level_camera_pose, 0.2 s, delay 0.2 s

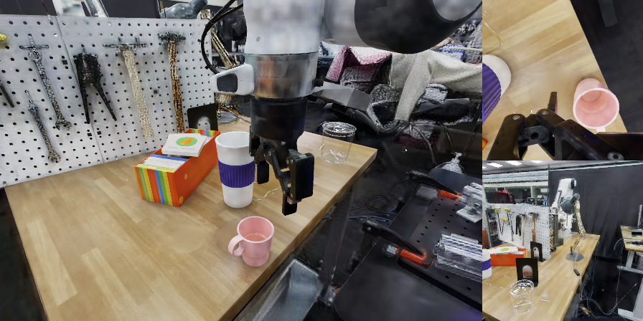R 51 230 312, 2 100 1, 36 0 -93, 87. Camera 346, -1 46 89, 100 2 0
R513558328502600501536500407087

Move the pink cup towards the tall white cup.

R506559324500600500536500407087
